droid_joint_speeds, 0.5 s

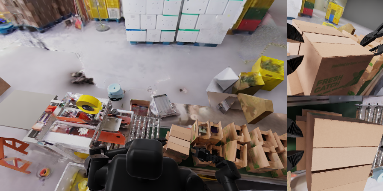R joints 63 -44 -43 -123 4 -7 52, 262 -397 355, 44 40 -80, 90 -23 38, 25. L joints -27 32 -77 -114 -39 18 -13, 325 -168 352, 40 -85 -35, -48 13 -87, 25. Camera -78 -1 1472, 63 4 -78, 8 -100 1

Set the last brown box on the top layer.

[0.09, 0.08, -0.40, -0.05, -0.23, -0.06, 0.29, 0.00, -0.05, 0.20, 0.14, -0.38, 0.10, 0.09, -0.21, 0.00]
